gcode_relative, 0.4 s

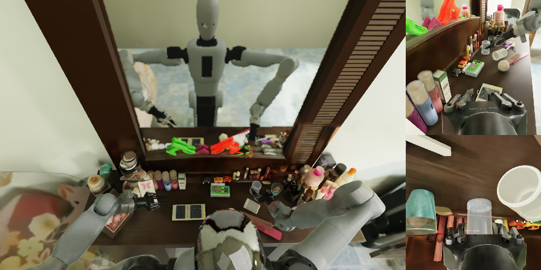R 498 -277 52, 82 25 -52, -30 95 0, 56. L 376 220 178, 33 -80 -50, -92 -38 0, 25. Camera -99 54 1228, 65 -1 -76, -1 -100 1

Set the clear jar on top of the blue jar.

T1 G91 G1 X-0.1 Y0.3 Z-0.3 A0.1 B0.3 C0.0 S72.4
T2 G91 G1 X0.0 Y0.0 Z0.0 A0.0 B0.0 C0.0 S25.6
